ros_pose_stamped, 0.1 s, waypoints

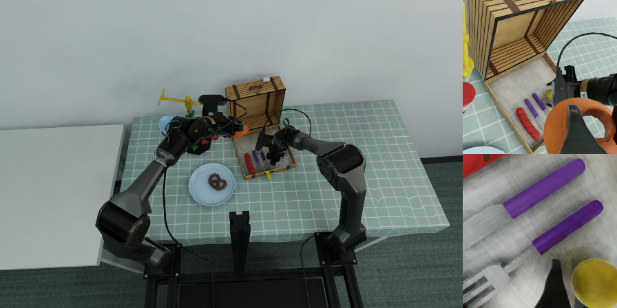R 389 -132 25, 32 11 -94, 90 -35 26, 49. L 338 23 305, 50 -58 -64, -45 -81 39, 27. Camera -155 49 981, 50 -1 -87, -7 -100 -2
right_pose: {position: {x: 0.3889, y: -0.1325, z: 0.0248}, orientation: {x: 0.805, y: 0.568, z: 0.163, w: 0.049}}
right_gripper: {position: 0.0495}
left_pose: {position: {x: 0.3379, y: 0.0232, z: 0.3051}, orientation: {x: 0.893, y: -0.151, z: 0.326, w: 0.272}}
left_gripper: {position: 0.0272}

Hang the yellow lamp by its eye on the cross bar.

right_pose: {position: {x: 0.3893, y: -0.1325, z: 0.0248}, orientation: {x: 0.809, y: 0.562, z: 0.164, w: 0.045}}
right_gripper: {position: 0.0492}
left_pose: {position: {x: 0.3379, y: 0.0233, z: 0.3048}, orientation: {x: 0.892, y: -0.145, z: 0.328, w: 0.275}}
left_gripper: {position: 0.0000}
